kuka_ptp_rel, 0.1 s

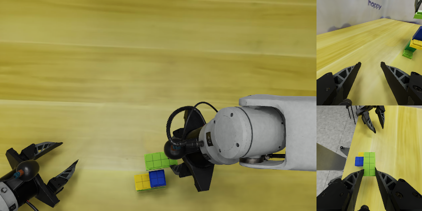R joints 17 -39 -41 -135 59 34 17, 221 -21 135, -7 45 -89, 99 14 0, 31. L joints 141 -73 -114 -121 -2 7 -54, 242 203 51, 58 -58 -57, -71 -70 0, 57. Camera 115 3 1078, 22 0 -98, 0 -100 0

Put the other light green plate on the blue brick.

R: PTP_REL {A1 -0.77, A2 -0.64, A3 0.37, A4 -0.71, A5 0.93, A6 0.74, A7 -2.00}
R: GRIP(18.6)
L: GRIP(57.6)
